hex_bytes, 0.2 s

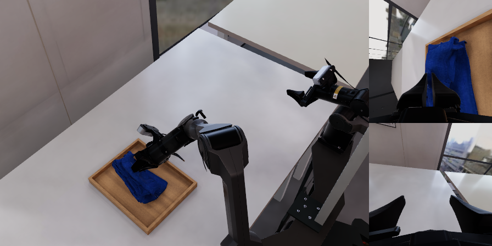R 387 856 920, -67 29 68, 68 -12 72, 99. L -148 942 632, -77 58 -27, 42 77 48, 9. Camera 1018, 0 75 66, 100 0 0

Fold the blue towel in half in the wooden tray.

80080080080080080000083770974A64D7FB74AEB8
